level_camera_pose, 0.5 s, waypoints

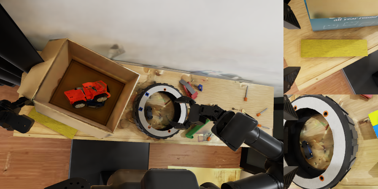R 409 891 -13, -42 90 8, -31 -5 -95, 98. L -226 922 -17, 20 98 0, -50 10 -86, 82. Camera 1019, 28 96 7, 96 -28 0
R602723247458590508469495405098 L443730246520598500450510414082

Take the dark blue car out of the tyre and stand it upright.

R593731247451587495508499400098
